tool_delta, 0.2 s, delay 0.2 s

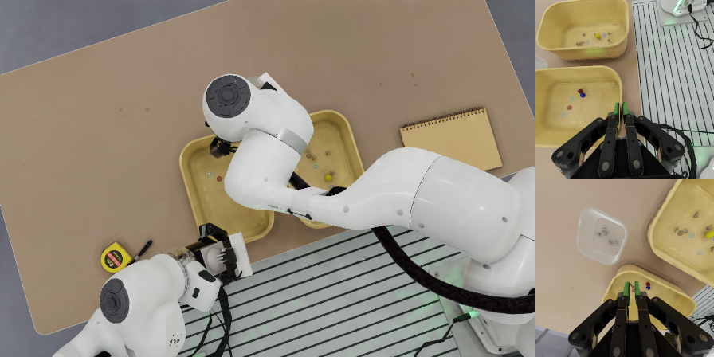R -61 1151 228, 0 100 -1, 77 0 -63, 9. L -72 1188 16, 52 81 27, 30 12 -95, 5. Camera 1251, 0 99 13, 100 0 0

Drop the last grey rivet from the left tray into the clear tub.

R552470486500500433491 L500500500500500500495
